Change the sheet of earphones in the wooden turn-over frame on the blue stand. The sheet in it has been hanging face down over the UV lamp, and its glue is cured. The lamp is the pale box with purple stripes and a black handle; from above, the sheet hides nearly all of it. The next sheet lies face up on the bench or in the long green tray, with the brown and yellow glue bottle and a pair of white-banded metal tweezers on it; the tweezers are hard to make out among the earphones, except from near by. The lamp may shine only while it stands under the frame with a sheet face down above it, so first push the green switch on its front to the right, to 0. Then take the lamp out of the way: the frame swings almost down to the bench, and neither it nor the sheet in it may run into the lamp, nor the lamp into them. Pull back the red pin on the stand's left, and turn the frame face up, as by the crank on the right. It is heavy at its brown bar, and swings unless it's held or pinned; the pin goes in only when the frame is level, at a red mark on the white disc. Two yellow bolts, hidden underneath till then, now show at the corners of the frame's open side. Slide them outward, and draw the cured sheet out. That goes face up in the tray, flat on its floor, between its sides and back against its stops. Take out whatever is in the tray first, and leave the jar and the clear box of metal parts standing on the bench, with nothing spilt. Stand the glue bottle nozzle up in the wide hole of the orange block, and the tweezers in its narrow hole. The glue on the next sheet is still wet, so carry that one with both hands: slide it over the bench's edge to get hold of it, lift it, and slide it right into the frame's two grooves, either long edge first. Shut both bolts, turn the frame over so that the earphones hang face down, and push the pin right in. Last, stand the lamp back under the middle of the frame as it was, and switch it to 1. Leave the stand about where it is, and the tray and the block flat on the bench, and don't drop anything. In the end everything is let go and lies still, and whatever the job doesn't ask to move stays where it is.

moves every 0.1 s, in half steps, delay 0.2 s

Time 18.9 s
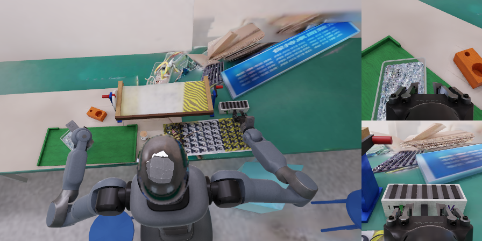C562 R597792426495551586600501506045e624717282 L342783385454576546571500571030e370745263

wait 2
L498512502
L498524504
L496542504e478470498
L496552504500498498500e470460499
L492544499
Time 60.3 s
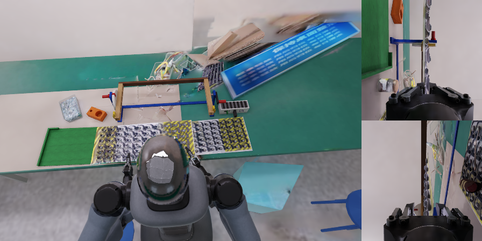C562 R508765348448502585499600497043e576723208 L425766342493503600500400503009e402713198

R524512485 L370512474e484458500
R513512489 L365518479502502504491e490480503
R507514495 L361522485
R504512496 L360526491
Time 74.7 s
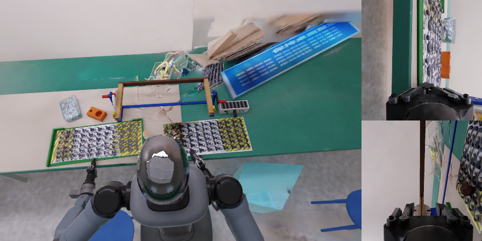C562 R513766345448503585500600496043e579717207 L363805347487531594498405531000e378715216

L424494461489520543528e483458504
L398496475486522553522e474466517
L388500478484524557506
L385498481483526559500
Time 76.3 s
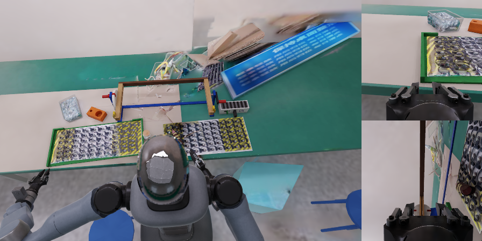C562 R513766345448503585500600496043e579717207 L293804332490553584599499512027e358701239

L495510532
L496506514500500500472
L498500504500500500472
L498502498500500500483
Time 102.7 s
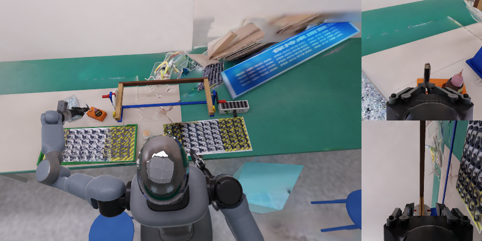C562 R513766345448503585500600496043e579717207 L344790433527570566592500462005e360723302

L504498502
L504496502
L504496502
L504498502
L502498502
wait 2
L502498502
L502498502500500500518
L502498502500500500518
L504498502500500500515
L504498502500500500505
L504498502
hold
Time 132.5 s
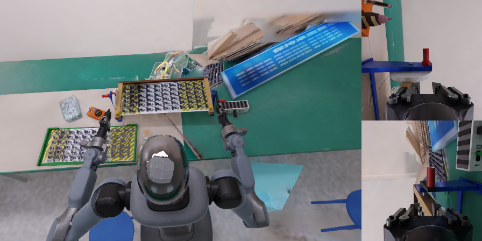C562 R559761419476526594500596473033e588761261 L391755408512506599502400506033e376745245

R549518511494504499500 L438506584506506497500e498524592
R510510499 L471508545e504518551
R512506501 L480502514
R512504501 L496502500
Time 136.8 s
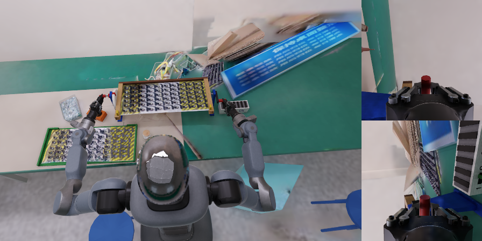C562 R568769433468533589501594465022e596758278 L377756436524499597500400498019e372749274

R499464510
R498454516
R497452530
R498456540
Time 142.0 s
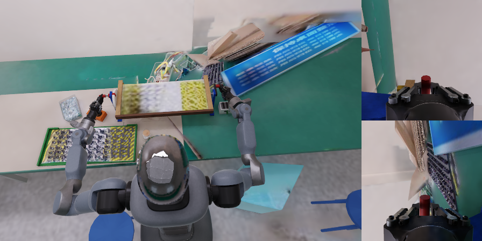C562 R566770463468533589501594466022e590758307 L377756436524499597500400499019e372749274

R500504498 L530502501
R500504498 L520500500
L510500501
hold
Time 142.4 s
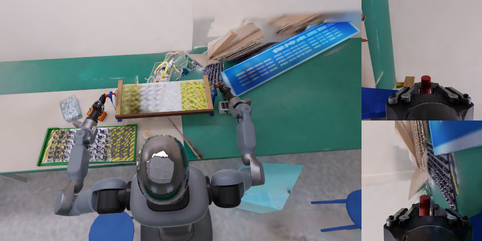C562 R566770463468533589501594466022e590758307 L381756436524499597500400499018e372750274

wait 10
R500502496500500500519 L500502498500500500522
R500502496500500500519 L500502498500500500522
R509494475500500498515 L494500481500500500518
R517478458 L490500463500500500506
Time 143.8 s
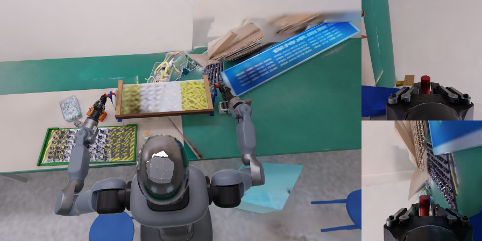C562 R567770463468533589501594465030e590758306 L382756436524499597500400499027e372750273

R526478443500500480507 L481498438
R531480437500500464506 L477494419
R530482443502498444500 L470496404
R532496449501496432500 L469496400
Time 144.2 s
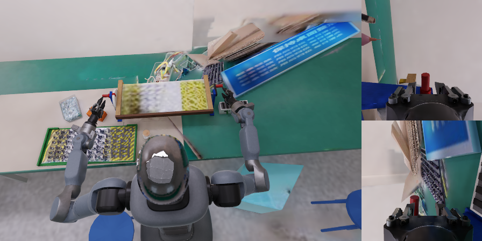C562 R572772453473538588510592463043e595757298 L379756427524499597500400499039e371746265

R524508450502488430500 L471498412
R526516449504484430500 L476496425
R528524449503480432500e543454454 L483494450
R524530448501474432500e541450456 L489496469
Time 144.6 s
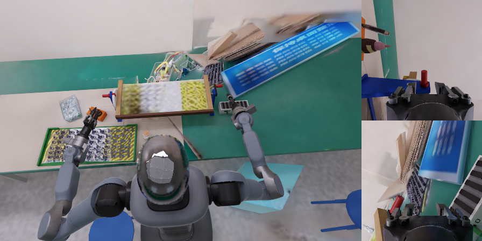C562 R582774442492548588554576464045e606748288 L373756408524499597500400499039e369739249

R526538449501468434500 L498496486e489474491
R528544449501464438500 L498498496e484474498
R530554449498462441500
R534562449496458441500
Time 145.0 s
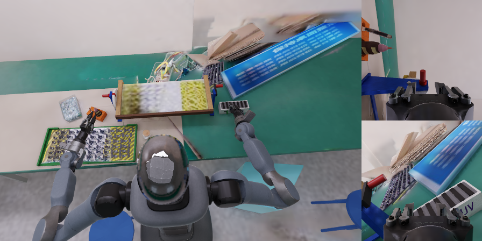C562 R590782431500548588590539479045e615736280 L370755402524498597500400498039e368735243

R526550461497466457500
R519536472497478473500e513468495 Le488482503
R505512489499488488500e504490496 Le490482503
hold
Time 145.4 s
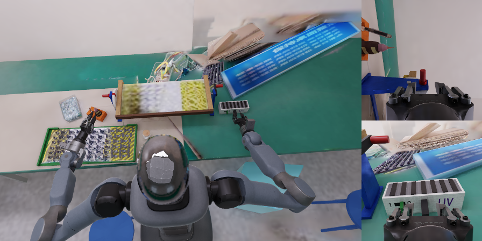C562 R597794422496550587600504503045e622722276 L371755402524498597500400498039e367733243

R493488505
R491490505
R491490505
R491490505
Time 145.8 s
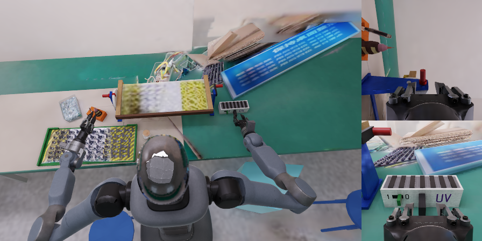C562 R598795421495551586600501505045e623722276 L371755402524499597500400499039e366731244

R491490505
R491490505
R494492503
R494494501
R498496502
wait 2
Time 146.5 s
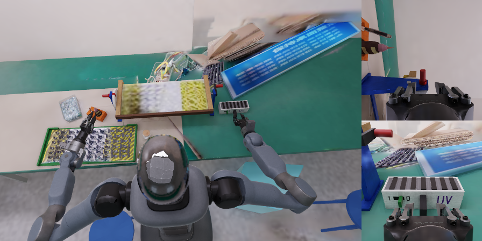C562 R598795421494550586600501506045e623722276 L371755402524499597500400499039e366731244

hold
R497506508
R496514516
R497532530
R498542540
R500534534
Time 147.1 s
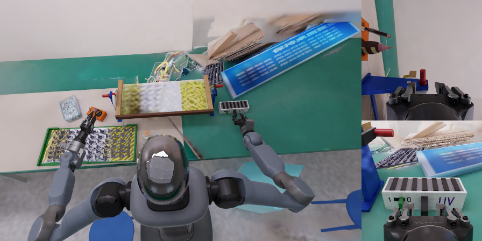C562 R597795423494550586600500507045e622724277 L371755402524499597500400499039e366731244

R501524524
R501512512
R500506502
hold
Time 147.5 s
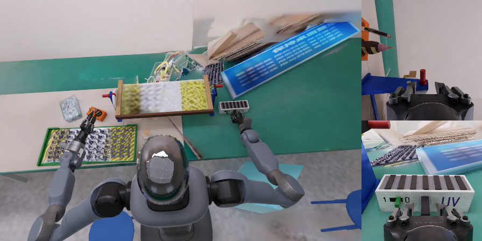C562 R596802430494550586600500506045e618733282 L371755402524499597500400499039e366731244

hold
R500502500500500500460
R500502500500500500460
R500502500500500500467
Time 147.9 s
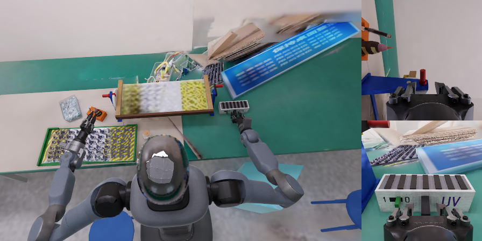C562 R596802430494550586600501506039e617733282 L371755402524499597500400499039e366731244

R500502500500500500485
R500502500498500500484
R498502500498500500484
hold
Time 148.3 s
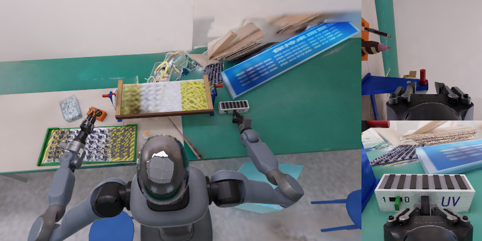C562 R596802430494550586600500506016e617733282 L371755402524499597500400499039e366731244

hold
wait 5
R501490492
R502478486
R494466467
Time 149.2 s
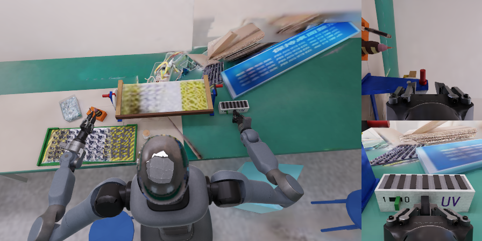C562 R596802430494551586600500506016e617733282 L371755402524499597500400499039e366731244

R485456452
R461466435
R444482423
R413492432e495500457
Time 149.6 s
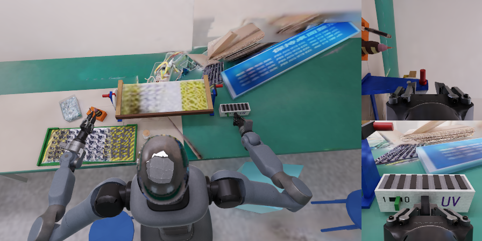C562 R595798421495552585600500505016e621725276 L371755402524499597500400499039e366731244

R397490452e481534468
R376484478506498505490
R366486493
R357482500
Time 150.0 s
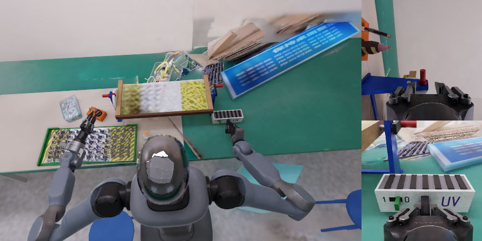C562 R579798408496552585600499506016e620726270 L371755402524499597500400499039e366731244

R359478503506496503490
R361480503504496502490e426600514
R363482503e414600515
R366482507506500505490
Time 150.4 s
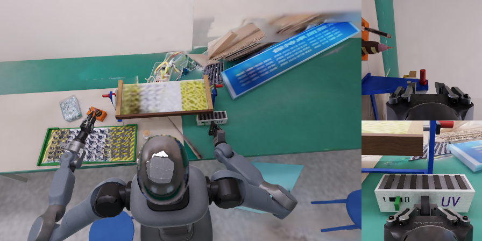C562 R551798406494552585600499507016e610743272 L371755402524499597500400499039e366731244

R372484512
R379490519
R385494524
R392494534
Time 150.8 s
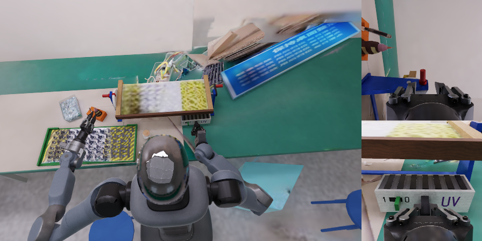C562 R524797406493551586600500508016e592761277 L371755402524499597500400499039e366731244

R395496539
R401498543
R402500546
R409502544e433508575
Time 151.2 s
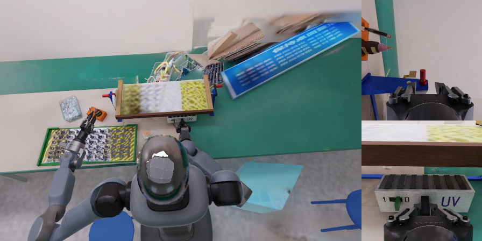C562 R501798412493551586600501508016e573771288 L371755402524499597500400499039e366731244

R415502543e443500578
R438508537
R455514529
R479518522e494490540
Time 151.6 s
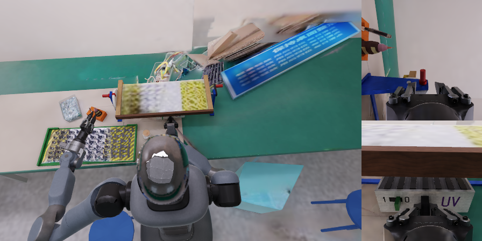C562 R482799419493551586600501508016e559773301 L371755402524499597500400499039e366731244

R488514519e510486541
R502504514
R505502507
R506502503
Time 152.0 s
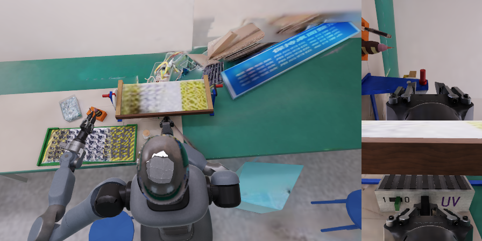C562 R476802423493550586600501508016e556772308 L371755402524499597500400499039e366731244

R506500503
R506500505
R506500505
R506500505
R506500503
R506500503
R504502502
R504502502
R504500502
R504500502
R504500502500500500540
R504500502500500500540
R504500504500500500540
R502498504500500500540e517486528
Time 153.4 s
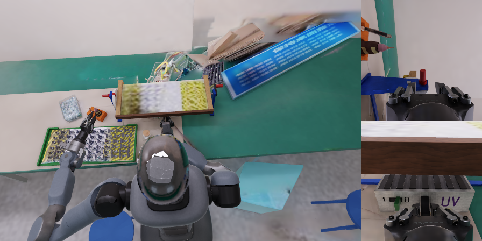C562 R476802423493550586600500508031e556772309 L371755402524499597500400499039e366731244

R501498506500500500540e518484534
R503492512502500498537
R499496508500500500521
R497498506500500500509
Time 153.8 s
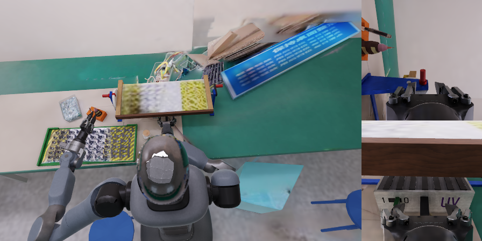C562 R476802423493551586600500508081e559770312 L371755402524499597500400499039e366731244

R491498505e500492522
R485498504e497490526
R491496505
hold
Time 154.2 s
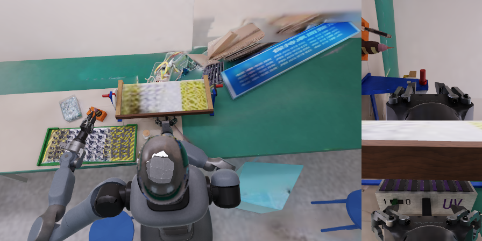C562 R475802424493551586600500508102e558769315 L371755402524499597500400499039e366731244

hold
hold
R507494487
R515490471
R529474439500492502500
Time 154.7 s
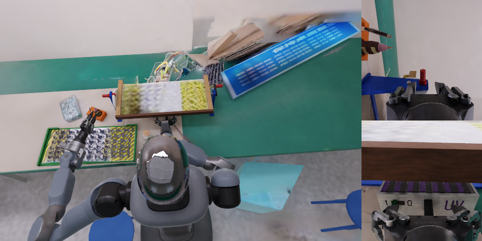C562 R475801425493550586600500508102e560768315 L371755402524499597500400499039e366731244

R536458413502484502500
R537444403502478502500
R529438399500472502500
R517456439500482502500
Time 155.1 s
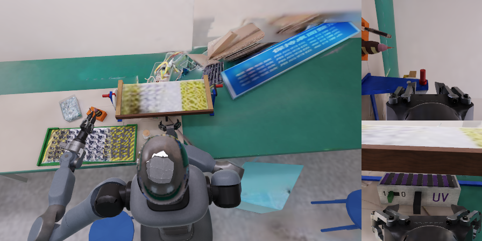C562 R481797414489550586599500513102e569768310 L371755402524499597500400499039e366731244

R500480480500494502500
R496496498
hold
hold
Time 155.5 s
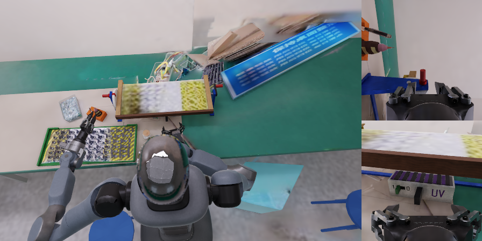C562 R485790402478551583597500525102e583763304 L371755402524499597500400499039e366731244

hold
hold
hold
hold
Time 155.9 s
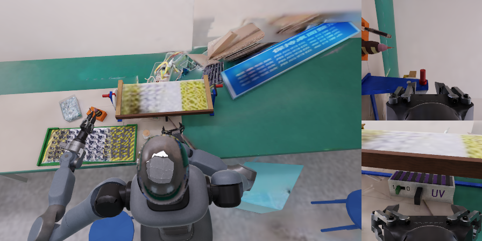C562 R485790402478551583597500525102e583763304 L371755402524499597500400499039e366731244

hold
hold
hold
hold
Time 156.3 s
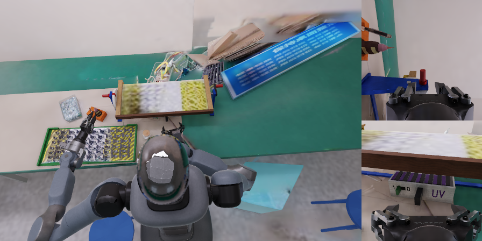C562 R485790402478551583597501525102e583763304 L371755402524499597500400499039e366731244

hold
hold
hold
hold
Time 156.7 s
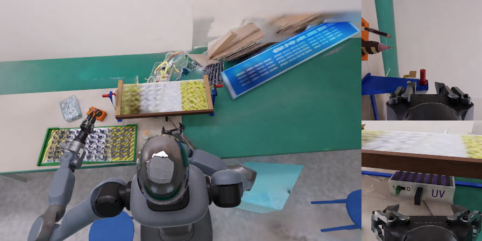C562 R485790402478551583597501525102e583763304 L371755402524499597500400499039e366731244

done
